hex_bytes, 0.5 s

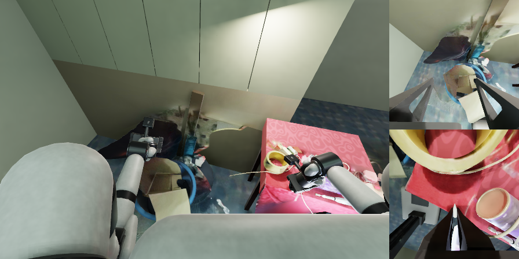R 407 699 334, -4 99 15, 97 0 23, 8. L -218 619 525, -11 66 74, 98 21 -4, 89. Base. Camera 712, 0 72 69, 100 0 0

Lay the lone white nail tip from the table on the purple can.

8377C775D82588D7EFEFC800800800800800800033800800800
